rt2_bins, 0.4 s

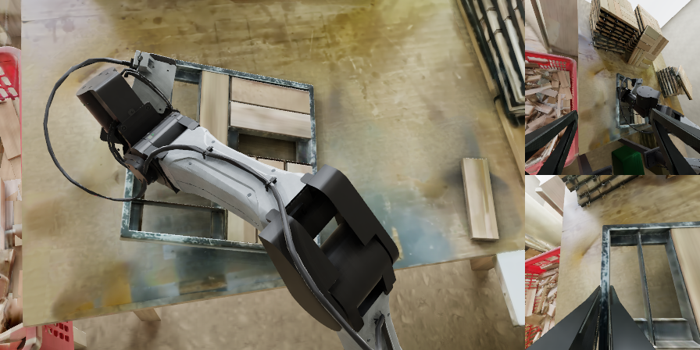R 421 124 102, 69 19 -70, -5 -95 -31, 11. L 279 309 353, 70 -35 -62, 1 -87 50, 98. Camera -2 4 852, 38 -9 -92, -3 -100 8

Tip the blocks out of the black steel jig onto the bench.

0 140 123 151 147 129 120 255 128 128 128 128 128 128 0
